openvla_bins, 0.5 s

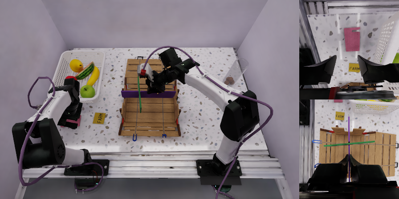R -4 -41 803, -76 32 56, -3 -89 46, 5. L -372 102 846, -48 47 74, -1 -84 54, 76. Camera 850, 0 -50 -87

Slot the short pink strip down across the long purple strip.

128 129 128 128 128 128 0 127 134 139 127 127 129 222
